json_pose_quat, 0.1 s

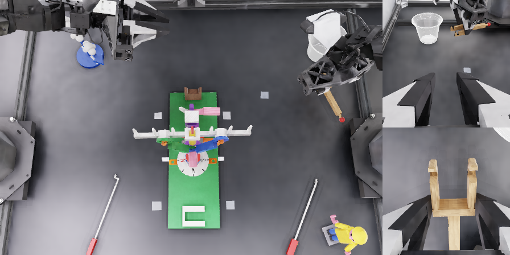R 163 -315 55, 2 -2 -100, 35 -94 3, 37. L 229 54 211, 0 -98 -21, -100 -1 1, 21. Camera -156 -7 800, 29 1 -96, -1 -100 -1
{"right": {"position": [0.163, -0.315, 0.055], "rotation": [0.011, 0.984, 0.177, 0.009], "gripper": 0.037}, "left": {"position": [0.229, 0.054, 0.211], "rotation": [0.446, 0.553, -0.545, 0.444], "gripper": 0.021}}

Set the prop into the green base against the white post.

{"right": {"position": [0.164, -0.313, 0.057], "rotation": [0.008, 0.984, 0.179, 0.012], "gripper": 0.000}, "left": {"gripper": 0.022}}
